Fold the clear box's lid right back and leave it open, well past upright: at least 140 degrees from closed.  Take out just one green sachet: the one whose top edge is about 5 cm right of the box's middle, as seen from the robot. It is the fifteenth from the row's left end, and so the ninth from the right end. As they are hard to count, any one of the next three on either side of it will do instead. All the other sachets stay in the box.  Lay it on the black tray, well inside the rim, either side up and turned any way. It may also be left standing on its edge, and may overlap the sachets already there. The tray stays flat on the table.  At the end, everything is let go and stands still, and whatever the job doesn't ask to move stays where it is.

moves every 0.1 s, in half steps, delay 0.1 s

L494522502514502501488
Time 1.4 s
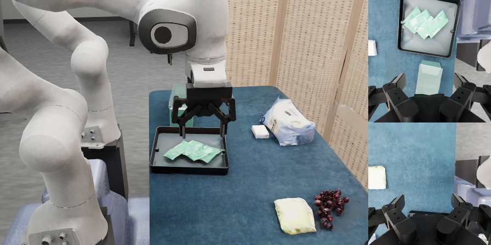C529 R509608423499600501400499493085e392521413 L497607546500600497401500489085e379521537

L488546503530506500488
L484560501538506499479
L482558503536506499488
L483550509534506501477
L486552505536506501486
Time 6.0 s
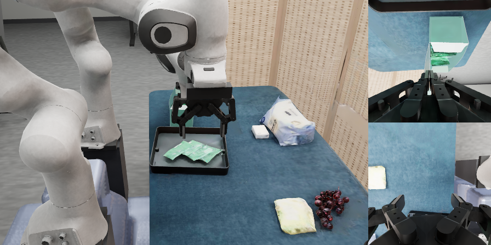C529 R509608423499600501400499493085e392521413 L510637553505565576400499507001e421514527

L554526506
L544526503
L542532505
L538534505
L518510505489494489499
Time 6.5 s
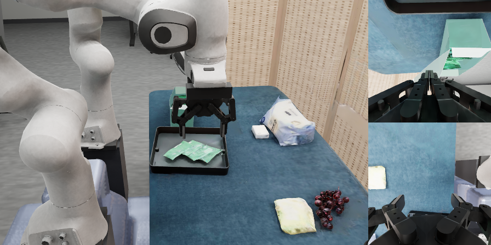C529 R509608423499600501400499493085e392521413 L521643555506564577400500508001e434515534

L493478512475486482499
L475450518474482478499
L469466512475480482499
L476502504473476490514
L485502513473474492500
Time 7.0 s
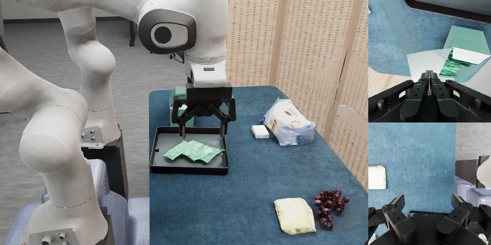C529 R509608423499600501400499493085e392521413 L517638558505577563402515490002e423514529

L483496513475474490500
L479498508475474490493
L477502510475472490492e473498506
L481502511475472490495e477498510
L481500509475474490500
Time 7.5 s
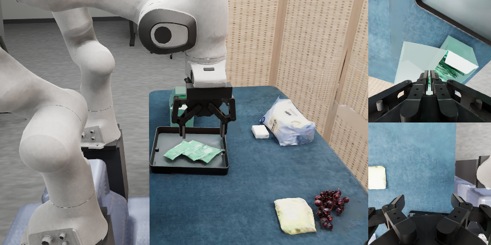C529 R509608423499600501400499493085e392521413 L513638562499589545409518462006e417514528

L479500508475474490500
L479500508477474490505
L481502509475474490505
L483504509475474490505
L485504511475474490500
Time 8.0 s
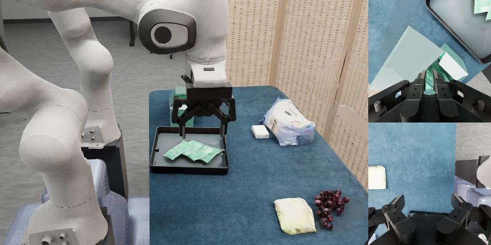C529 R509608423499600501400499493085e392521413 L508638565499598521426514434013e412513530

L485508509477472492500
L487512507474472494500
L487518509476472500500
L489524511475472506500
L493528512477474508500
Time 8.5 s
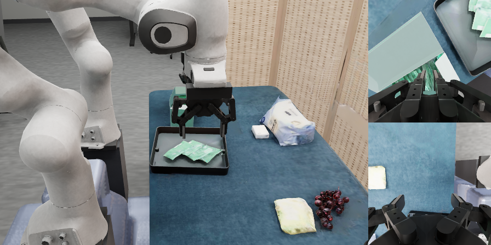C529 R509608423499600501400499493085e392521413 L504641568499600502444502417014e411513533

L497524512481478507500
L497522508485484507500
L500512502492492503500
L502510502494492504500
L498510502492490503500
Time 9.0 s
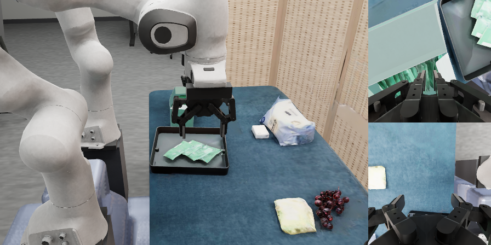C529 R509608423499600501400499493085e392521413 L503646570495599489458488410014e419513539

L496516504490488503500
L500516506490490503500
L500514504490490503500
L502510502494492504500
L502504502
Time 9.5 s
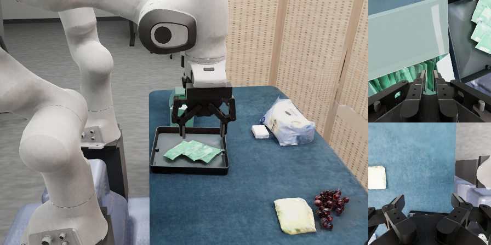C529 R509608423499600501400499493085e392521413 L503649572494598481467480408014e423513542

hold
hold
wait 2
L500524502
L502546504500498502500
L502556504
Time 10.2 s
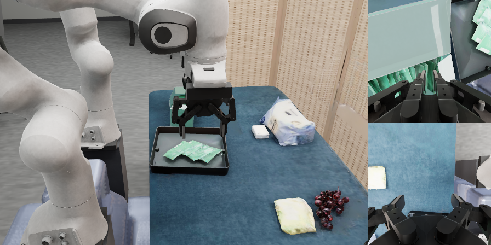C529 R509608423499600501400499493085e392521413 L502651572493598481468479407014e425513543

L504544504498498500500
L506518506504496496500
L503512512510494495500
L497512518518492495500
L495510520520492495500
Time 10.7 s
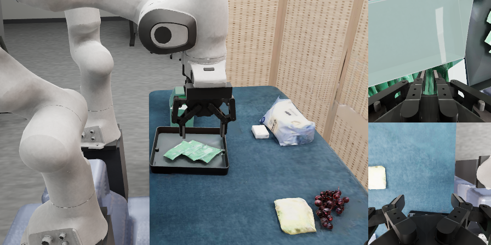C529 R509608423499600501400499493085e392521413 L504658574495599485472484405014e431514546

L494508524523492494500
L492508523523492494500
L491498509516492497500
L490488493510492501500
L493486485504496500500
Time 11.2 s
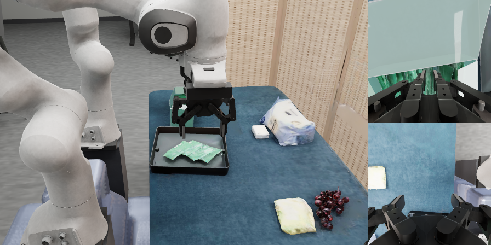C529 R509608423499600501400499493085e392521413 L503657577500600501479501402014e427514543

L497488486504498498500
L495496486
L497498486504498500500
L499496488
L498498494
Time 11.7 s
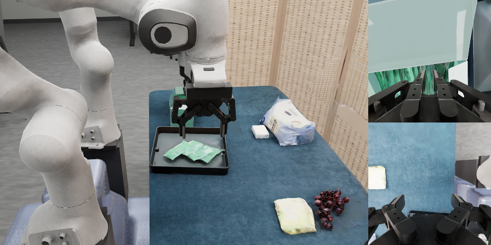C529 R509608423499600501400499493085e392521413 L503655573500600505480505402014e424513541

hold
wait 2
L500506502500496498500
L500512502500494498500
L502514502500494498500
L502514502
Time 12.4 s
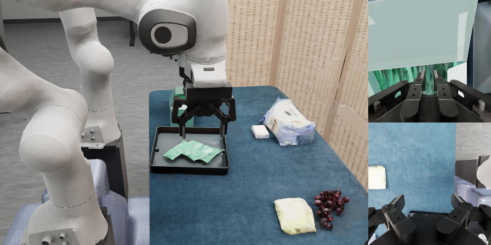C529 R509608423499600501400499493085e392521413 L503656573501600505483505402014e424513541

L502510502
L502510502
L502510500
L502510500
L502510500
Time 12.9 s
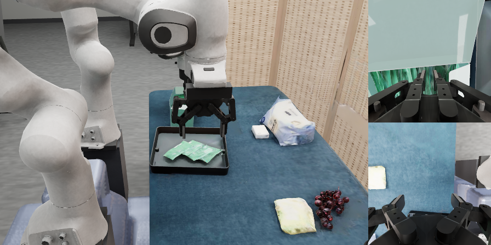C529 R509608423499600501400499493085e392521413 L503658574501600505484505401014e427514542

L500512502
L500500500
L500500500
hold
hold
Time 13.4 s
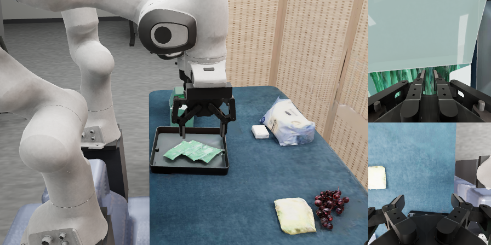C529 R509608423499600501400499493085e392521413 L503659574501600505484505401014e427514542

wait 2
L500504500
L500504500500500500486
L500502500500500500486
L500502500500500500489
L500502500500500500492
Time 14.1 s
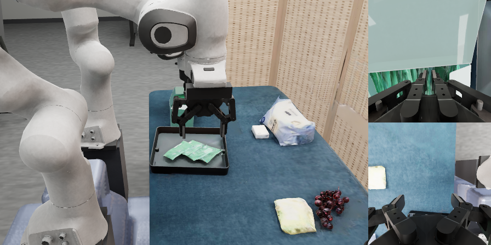C529 R509608423499600501400499493085e392521413 L503659574501600505484505401007e427514542

L500502500500500500493
L500502500500500500493
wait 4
L500490498
L500478498
L498450494
L499430492
L498450494
